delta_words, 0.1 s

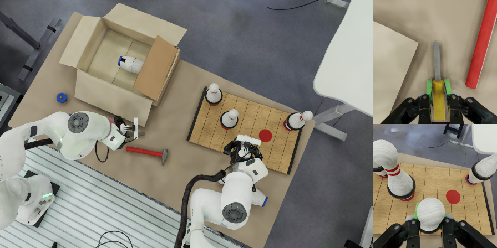R 203 1099 123, 23 69 69, 96 -6 -26, 26. L -269 1245 167, 24 97 1, 5 0 -100, 20. Camera 1262, -1 99 17, 100 1 0

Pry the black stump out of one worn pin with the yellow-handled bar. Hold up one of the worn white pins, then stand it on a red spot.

R left 8 up 35 near 11 tipaway 0 close 26 L left 1 up 49 away 8 ccw 3 tipright 1 close 20
